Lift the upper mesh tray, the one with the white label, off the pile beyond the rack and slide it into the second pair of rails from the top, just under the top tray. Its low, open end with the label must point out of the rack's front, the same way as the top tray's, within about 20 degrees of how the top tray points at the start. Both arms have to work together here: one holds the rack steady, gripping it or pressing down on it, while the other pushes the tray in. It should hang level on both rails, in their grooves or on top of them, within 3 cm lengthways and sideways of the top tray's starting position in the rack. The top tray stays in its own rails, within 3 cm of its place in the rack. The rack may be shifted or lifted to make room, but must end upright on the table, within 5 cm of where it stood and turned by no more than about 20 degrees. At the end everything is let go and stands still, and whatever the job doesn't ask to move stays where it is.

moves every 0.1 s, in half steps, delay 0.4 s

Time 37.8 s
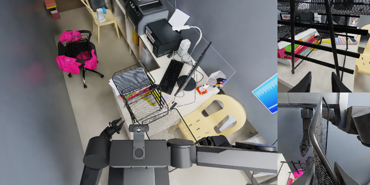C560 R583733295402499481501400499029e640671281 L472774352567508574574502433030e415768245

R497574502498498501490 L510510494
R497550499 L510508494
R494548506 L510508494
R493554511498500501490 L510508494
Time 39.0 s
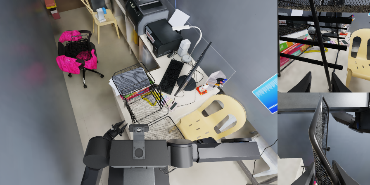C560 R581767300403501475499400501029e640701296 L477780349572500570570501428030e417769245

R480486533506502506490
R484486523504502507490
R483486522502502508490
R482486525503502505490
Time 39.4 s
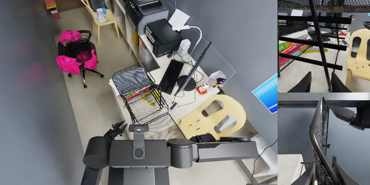C560 R580768305403501474499400501029e640702297 L477780349572500570570501428030e417769245

R484486521503500505490
R483484519504500507490
R484486516504500507490
R486486513504502507490
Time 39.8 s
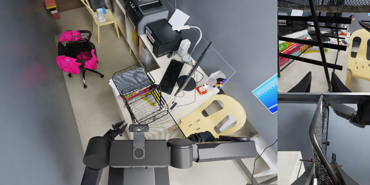C560 R578768309403501475499400500029e640703298 L477780349572500570570501428030e417769245

R487486510501502506490
R490486506
R490486506501502506490
R490486506503502505490
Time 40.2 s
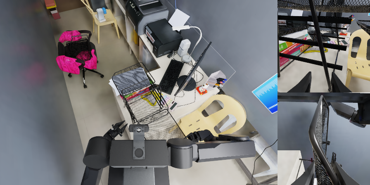C560 R577768311403501475500400499029e639703299 L477780349572500570570501428030e417769245

R490488503
R494492501
R498496501
hold
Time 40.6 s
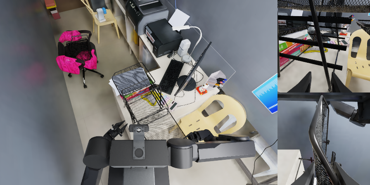C560 R577767312403500475500400499029e639703299 L477780349572500570570501428030e417769245

hold
hold
hold
R498496504 L520500518489500490500
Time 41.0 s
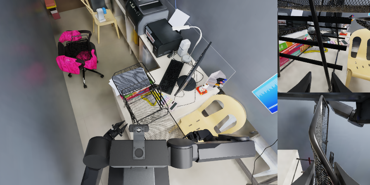C560 R576766312403499475502400498029e639703299 L477780349572500570570501428030e417769245

R498492508 L537502532481500483500
R497492506 L539496531490500483500
R500494507 L533490529494500485500
R501494506499498498490 L526498524491502489500
R502494508 L529496525494502490500
R501494506 L525494523497500490500
R502496503 L522496517499500494500
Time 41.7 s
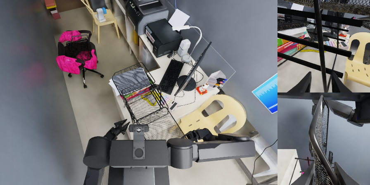C560 R575765313403498475502400498029e640703299 L481781353572501570569489429030e421772249

R504496502 L520496514
R502494503 L517494518
R503494505 L519494517
R502494503502502499490 L519494517
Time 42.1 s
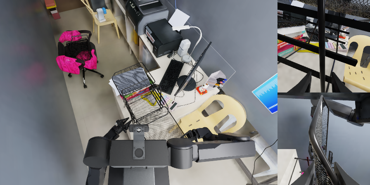C560 R575764314403499474502400498029e640702299 L485781356572501569568483429030e424775252

R503496505 L517496513
L512496509
L510496506
L507496505
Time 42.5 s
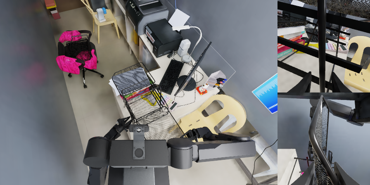C560 R575763315403499474502400498029e640702299 L488781359572501569568482429030e426776254

L509496504
L509496504
L506496503
hold
hold
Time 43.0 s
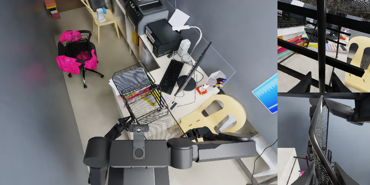C560 R575763315403499475502400497029e640702299 L488781359572501569568482429030e426776255

hold
L501500502499500498470
L500500500500500500470
L500500500500500500485
L499498498500500500492
